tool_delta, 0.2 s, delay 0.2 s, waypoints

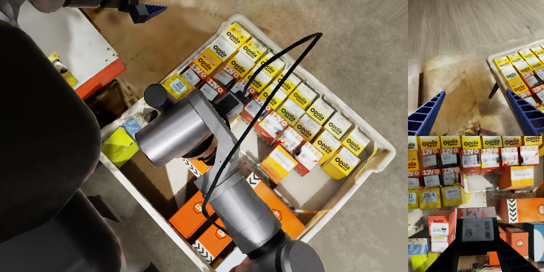R 11 894 223, 20 96 20, 70 0 -72, 52. L -114 859 582, 74 56 37, 44 1 -90, 103. Camera 1104, 0 96 26, 100 0 0

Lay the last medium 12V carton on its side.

R407492551500455500460
